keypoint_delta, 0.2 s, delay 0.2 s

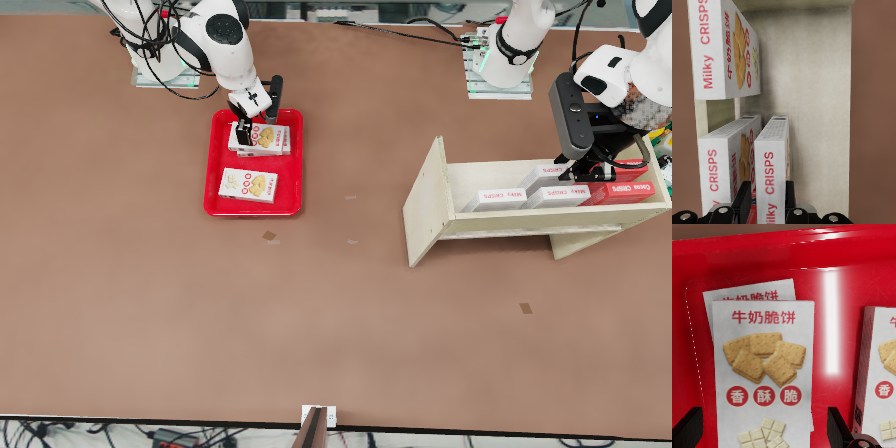R -226 964 595, -3 100 -3, -10 -3 -99, 89. L 398 623 314, -2 100 -4, -3 4 100, 29. Camera 1045, 0 95 32, 100 -1 0

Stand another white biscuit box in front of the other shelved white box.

R505530498508497512507504503 L501470500501500502501502502
